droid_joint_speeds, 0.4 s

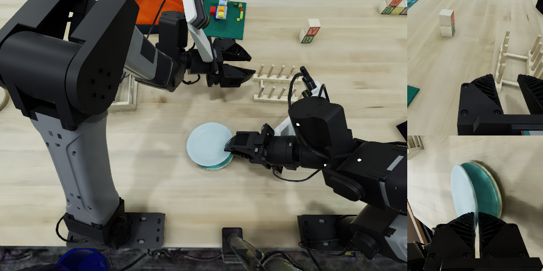R joints 40 67 15 8 -22 68, 179 1 47, 26 73 -63, -18 -60 -78, 4. L joints -18 122 56 39 61 23, 392 -48 78, 16 -96 -22, -99 -17 3, 38. Camera 22 57 530, 36 1 -93, 1 -100 -1

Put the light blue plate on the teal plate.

[-0.02, 0.02, 0.01, 0.00, -0.01, -0.01, 1.00, 0.00, 0.00, 0.00, 0.00, 0.00, 0.00, 0.60]
